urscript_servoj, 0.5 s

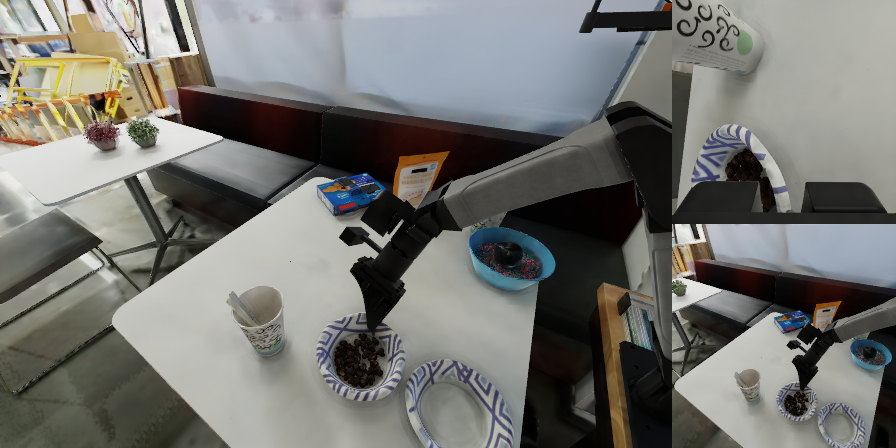R joints 2 119 79 -25 -35 10, 418 119 44, 32 58 -75, 11 -81 -58, 5. Camera 302 403 509, 45 -66 -60, -84 -55 -3
servoj([0.0397, 2.0813, 1.3835, -0.4450, -0.6048, 0.1722])
rq_move(238)

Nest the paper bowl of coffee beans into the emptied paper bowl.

servoj([0.0180, 1.8794, 1.3791, -0.6715, -0.6755, 0.0924])
rq_move(248)
